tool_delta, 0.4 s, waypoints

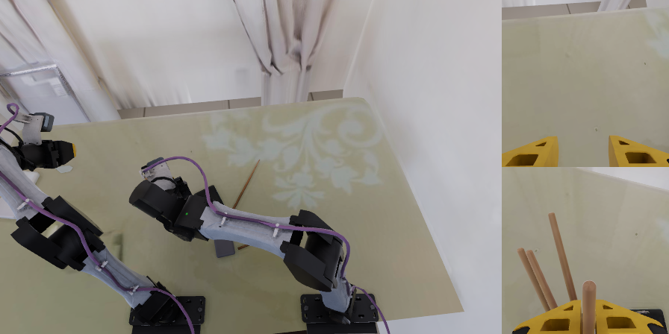R -243 710 372, -39 53 75, 88 -2 47, 3. L -500 660 455, 30 68 67, 95 -24 -19, 26. Camera 915, -2 86 51, 100 2 0

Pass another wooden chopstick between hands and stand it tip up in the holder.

R500507493500502502497 L500500500500500500501
